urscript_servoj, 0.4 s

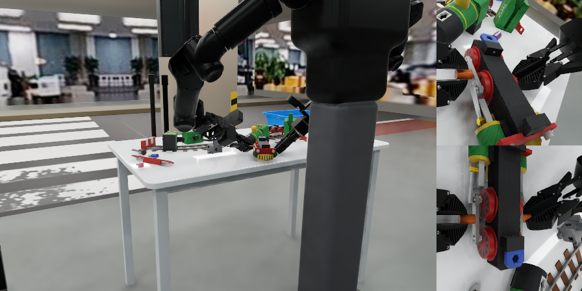R joints 134 -132 -79 -114 -54 20 -19, 296 0 22, 34 60 -72, 87 -49 0, 13. L joints -37 43 -74 -55 -27 -58 -6, 349 103 35, 6 -88 -47, -62 34 -71, 13. Camera -729 828 344, 86 -46 -23, -47 -88 0
servoj([2.3424, -2.3028, -1.3788, -1.9863, -0.9431, 0.3467, -0.3259]) # right
rq_move(222) # right
servoj([-0.6419, 0.7562, -1.2854, -0.9523, -0.4721, -1.0144, -0.0969]) # left
rq_move(222) # left

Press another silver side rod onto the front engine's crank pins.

servoj([2.3419, -2.3128, -1.3823, -1.9798, -0.9471, 0.3495, -0.3284]) # right
rq_move(255) # right
servoj([-0.6356, 0.7617, -1.2844, -0.9746, -0.4673, -0.9980, -0.1032]) # left
rq_move(255) # left
